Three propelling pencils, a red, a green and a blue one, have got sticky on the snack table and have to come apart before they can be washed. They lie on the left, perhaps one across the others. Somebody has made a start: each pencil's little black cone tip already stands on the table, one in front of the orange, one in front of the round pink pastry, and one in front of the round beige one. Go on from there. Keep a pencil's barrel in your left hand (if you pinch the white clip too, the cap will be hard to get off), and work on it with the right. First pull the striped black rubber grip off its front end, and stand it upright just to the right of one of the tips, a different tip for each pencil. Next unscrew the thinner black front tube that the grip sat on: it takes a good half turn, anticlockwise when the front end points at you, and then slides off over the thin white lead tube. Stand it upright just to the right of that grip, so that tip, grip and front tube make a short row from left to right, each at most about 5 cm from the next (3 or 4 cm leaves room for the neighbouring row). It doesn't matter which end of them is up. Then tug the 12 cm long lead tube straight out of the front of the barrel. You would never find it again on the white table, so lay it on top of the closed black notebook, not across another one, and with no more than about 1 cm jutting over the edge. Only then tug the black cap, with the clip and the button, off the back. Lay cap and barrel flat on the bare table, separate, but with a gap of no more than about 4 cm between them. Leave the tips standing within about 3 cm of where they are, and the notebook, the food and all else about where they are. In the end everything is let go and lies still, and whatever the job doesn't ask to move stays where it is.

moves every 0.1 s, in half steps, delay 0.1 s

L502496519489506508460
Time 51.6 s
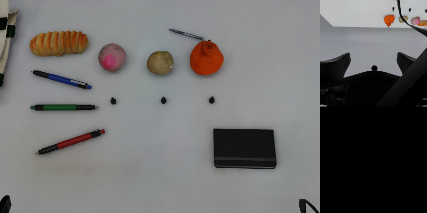C564 R576630282486545588401498486100 L431635282509551586401498511099

L503494535481514517460
R487492514501496507460 L505492554473520523460
R472484526499490515460 L507490563474522525479
R454476544499486524460 L507496568477522524492
R442470556498484532474 L507500568479524525500
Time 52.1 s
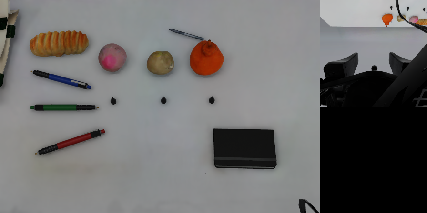C564 R574629284482545587402494483059 L431636289510566575403489523045

R450474549498488528487 L508502553485518517500
R445476549497488530500 L510506554484518515500
R439478553496488531500 L511514559483520516500
R446480547497490530500 L510512554486518515500
R442484547494492530500 L512518557486520515500
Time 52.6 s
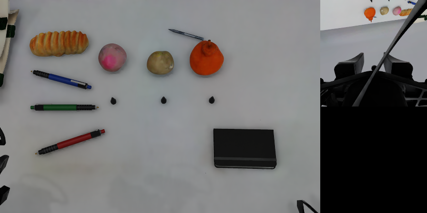C564 R562624294465542584407474474040 L433638300510578562409482538045

R437486552491492533500 L513526560483522516500
R445490544492494530500 L511524554486520515500
R442492545491498531500 L513530555486522515500
R438496550489498532500 L514538558483522516500
R445500544489500528500 L513536551485520513500
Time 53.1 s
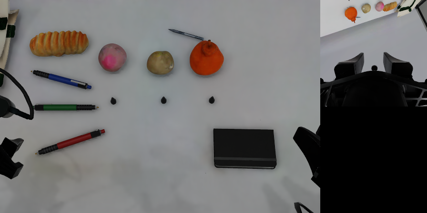C564 R551622303451538579416453471040 L435645310510586550417480552045

R444506546490502526500 L516542550485522513500
R439510548486502529500 L518552551484524515500
R444512542487502527500 L517546548487522514500
R442518541487506527500 L516552545486522511500
R439526544484508528500 L517558544485524513500
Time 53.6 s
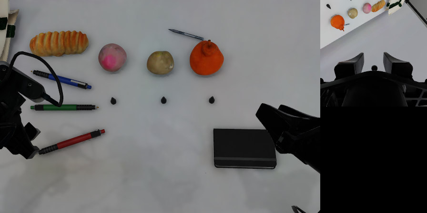C564 R539624311445536575427436477040 L438655319508593535428481566045

R441528543485510526500 L518560542486524511500
R445538540487512523500 L517564537486524511500
R444546537487514523500 L517566535484522510500
R444552537485516522500 L517570533484524510500
R449558533486520520500 L517574528484524510500
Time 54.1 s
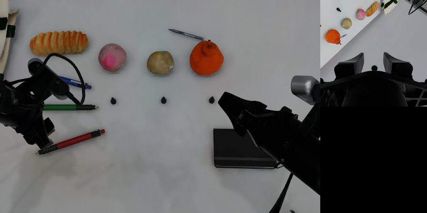C564 R526633319444537574437423491040 L441669325506597522439486578045

R453564528489520517500 L517578524485526508500
R454568527492522516500 L518580522485526508500
R471546519496516509500 L513556515490518506500
R479548512499516506500 L513552511490516506500
R481550506502516505500 L512552508491516505500
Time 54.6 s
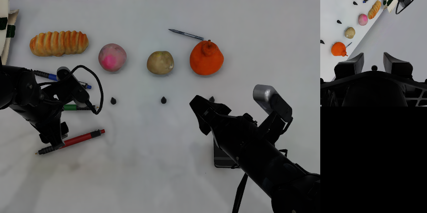C564 R517646324449538578445417504040 L443683329504599509452493588045

R481554506502518505500 L512556508491518505500
R487550505503516504500 L510550507491516505500
R491538505504512502500 L508538506494512504500
R495528502504510500500 L506528505496510503500
R496524500504508500500 L505524503496508503500
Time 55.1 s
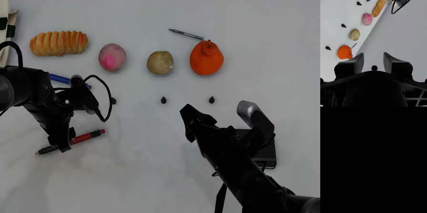C564 R513656324456536582447416509040 L445693329502600503460498591045

R497520501506506501500 L505520503496508503500
R498518499506506501500 L505518503497508501500
R498516499504506500500 L505516503499508502500
R501518498505506498500 L504516502499506502500
R501520498505506498500 L504516502497506501500
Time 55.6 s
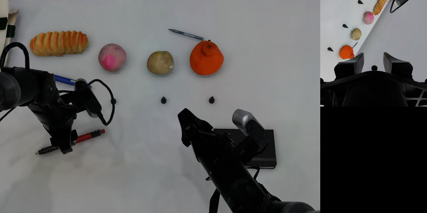C564 R513660324459534585448415509040 L445696329501600500463500593045

R500514500505504498500 L504514502
R500508500 L504510502
L504506502
L503504504
L503504504
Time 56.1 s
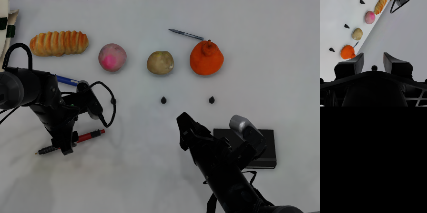C564 R512662323461533586447415508040 L445698329501600499465501594045

hold
hold
hold
hold
hold
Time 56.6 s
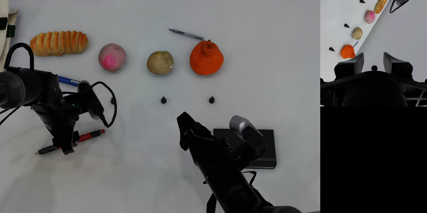C564 R512662323461532586447416508040 L446698329501600499465501594045

L496520498
L492542498
L491556496
L489560490
L491548491
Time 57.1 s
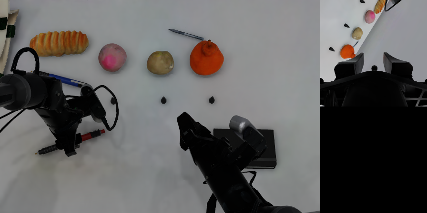C564 R512662323461532586447416508040 L446704330501600500467500594045

L493534492
L492518494
L493510492
L491506491
L491504491
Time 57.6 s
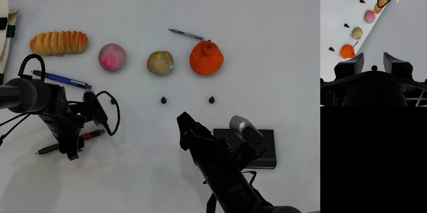C564 R512662323461532586447416508040 L446710330501600501467500594045

L492504489496498503460
L492504489496498503460
L494502490497498501471
L495502493497498501487
L496502494497498501487
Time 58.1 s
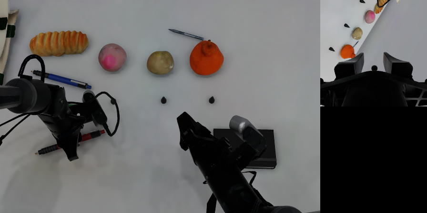C564 R512662323461532586447416508040 L445710330500600500467500594014

L496502494497498501487
L496476494
L496450494
L510430498500488496490
L525418508500476491490
L539436510500464487490
L548450515500456482490
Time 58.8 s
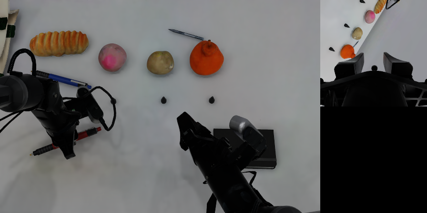C564 R512662323461532586447416508040 L445702328502600498459503591014

L555464515501454480490
L559470515501454480490
L560470518501454480490
L560470518501454480490
L559468520499454479490
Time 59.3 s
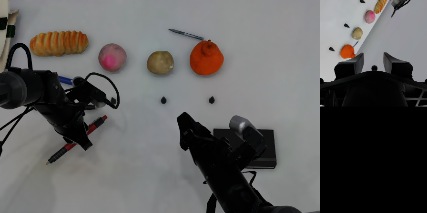C564 R512662323461532586447416508040 L453698328512599497432511573014

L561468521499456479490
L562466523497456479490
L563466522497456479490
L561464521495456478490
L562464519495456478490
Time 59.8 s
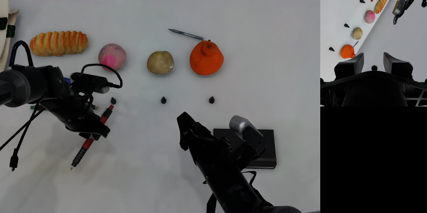C564 R512662323461532586447416508040 L462696330524597498414522547014

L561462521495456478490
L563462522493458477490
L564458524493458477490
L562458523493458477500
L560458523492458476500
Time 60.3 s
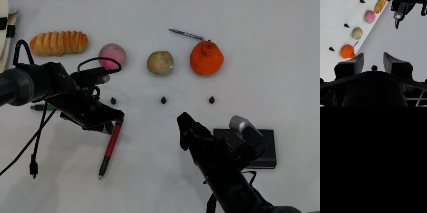C564 R512662323461532586447416508040 L470693331535594500408535516000

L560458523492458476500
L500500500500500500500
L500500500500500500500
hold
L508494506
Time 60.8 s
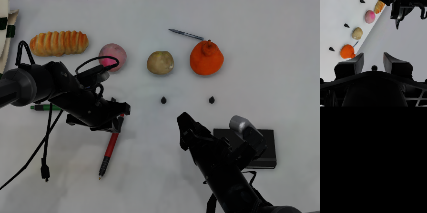C564 R512662323461532586447416508040 L474692331540592500408540501000

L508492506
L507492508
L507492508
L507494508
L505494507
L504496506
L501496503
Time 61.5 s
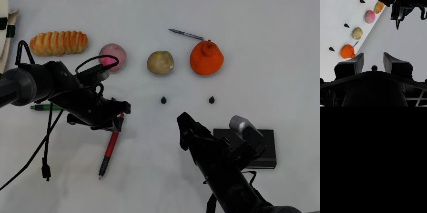C564 R512662323461532586447416508040 L475691332541591501409541500000

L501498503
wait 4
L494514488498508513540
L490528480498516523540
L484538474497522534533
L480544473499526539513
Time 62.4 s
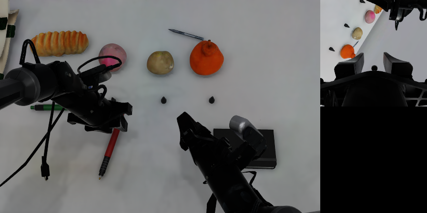C564 R512662323461532586447416508040 L474693331535594499406535503036

L476542480502526541500
L476538486504526542500
L477542498507526541500
L479546503510524538500
L483554503507518526500
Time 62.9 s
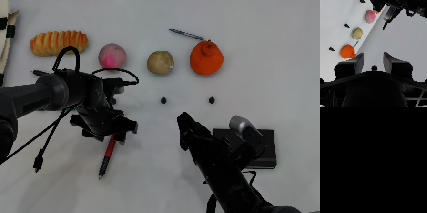C564 R512662323461532586447416508040 L470700328509600497402509519044

L489558499504510515500
L496548503502506505500
L500538500
L500522500
L500512500
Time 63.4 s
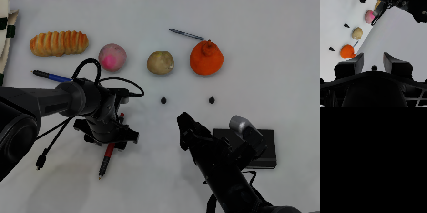C564 R512662323461532586447416508040 L468709328500600498403501524044

L500506500
L498506499
L498506499502504501460
L499504497502504501460
L500504496502502501471
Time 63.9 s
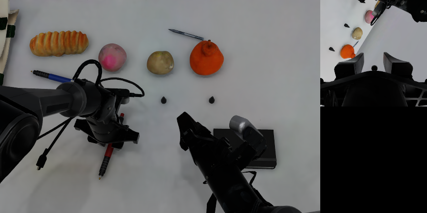C564 R512662323461532586447416508040 L468710328500600499403501524022

L498502495499502502487
L498502495499500502487
L498502495499500502487
L498478495
L498452495
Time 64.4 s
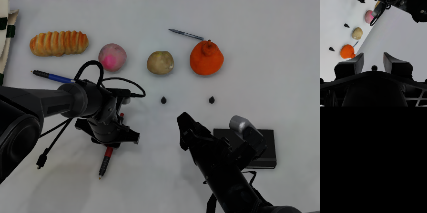C564 R512662323461532586447416508040 L468710328500600500403500526014

L510430494496488494490
L521414497494478484490
L535428497492468476490
L545444499492462471490
L547456505490460471490
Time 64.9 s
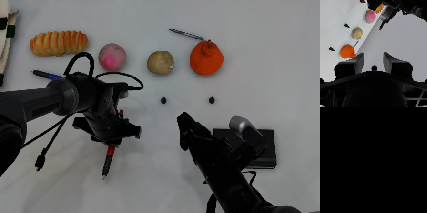C564 R512662323461532586447416508040 L472700326506600497402507516014

L547460507491458469490
L548458512491458469490
L548456515491458469490
L548454521493458468490
L549450524493458468490
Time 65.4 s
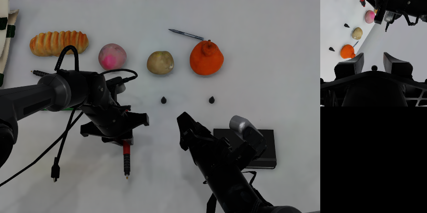C564 R512662323461532586447416508040 L480696325525597494404524489014

L549446528493456468490
L548446530492458467490
L545442535492458465490
L545440540494458466490
L543436545494458466490
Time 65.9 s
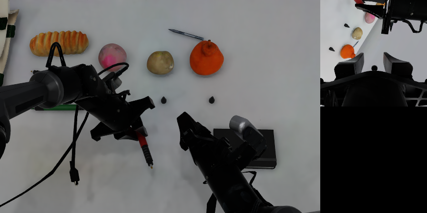C564 R512662323461532586447416508040 L488690328544590496416539461014

L540434546495458464490
R500498500497506505500 L535434548496460467490
R499498502495510511500 L528438547497466470490
R501496503492514512500 L525444541499472475490
R501498503493512510500 L517452535501480480490
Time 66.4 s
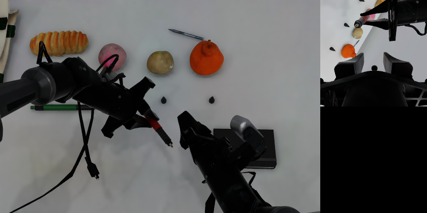C564 R513662324464532587449414510040 L494683333559581503437548439014

R500500500494508508500 L515454534502482483490
R498500499494506508500 L513456533503484484490
R498500499494508508500 L513456533503484484490
R496500498493508510500 L511454532503484484490
R497500496493508510500 L511454532503484484490
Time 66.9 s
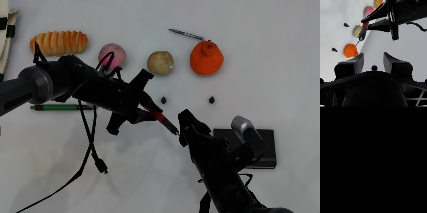C564 R513661324468533589454412516040 L496680336564577507447551432014

R499502497494508508500 L509454531503486486490
R499502497495504506500 L509460527503490488490
R498502499496502505500 L507464523504492491490
L506466521506494492490
L506468521506496492490
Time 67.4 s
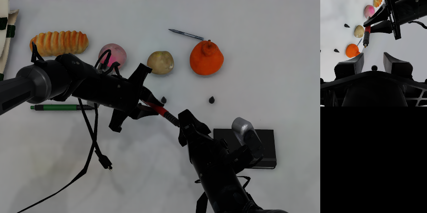C564 R513661324469534589458411519040 L497678338566574510453552428014

L505468518506496492490
L505470518505498494490
L504474515505498494490
L503482508
L502492501
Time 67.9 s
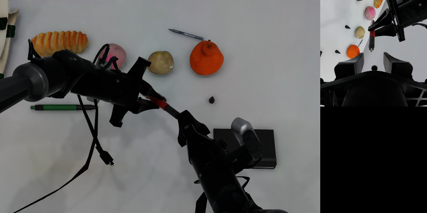C564 R512662323469534589458411520040 L497675340568572514456555429014

L501498498
L502500496
hold
hold
hold
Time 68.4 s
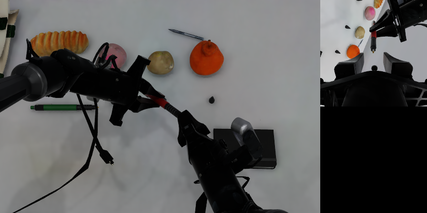C564 R512662323469534589458411520040 L498674340568572514457555429014

hold
R489508517
R478518532502500501500
R467528542
R462534542
R469526532
R476522522
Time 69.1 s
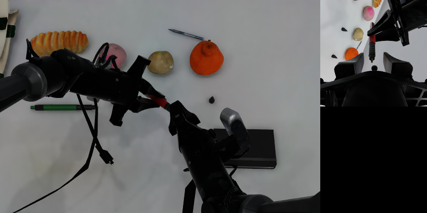C564 R508664330470533589460410520040 L498674340568572514457555429014

R487516509
R492512503
R496510500501498498460
R498510499501498498460
R498508499501498498474
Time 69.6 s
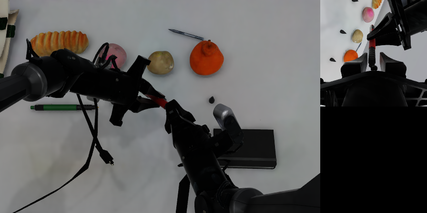C564 R506666332470533589461410520019 L498674340568572514457555429014

R496504498501496498487
R498504499501498498488
R498504499501498498488
R509496486500504496490
R520490476496508494490
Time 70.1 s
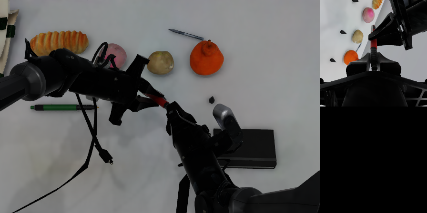C564 R506666333469533589460410520013 L497674341568571514457555429014

R530482470495514493490
R535478464495516493490 L497502505
R540474464495514496490 L493502510
R539474466497510496490 L489504513503496504490
R536476471499506497490 L488506516505494504490
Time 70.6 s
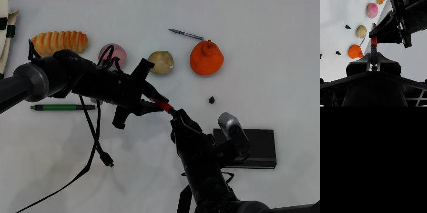C564 R510664327476537590458413525013 L500673337570570510455555429014

R529482481 L487506518505494504490
R528484484 L488506516505496504490
R526484484 L490504511
R526484484 L490504511
R525484485 L496502503
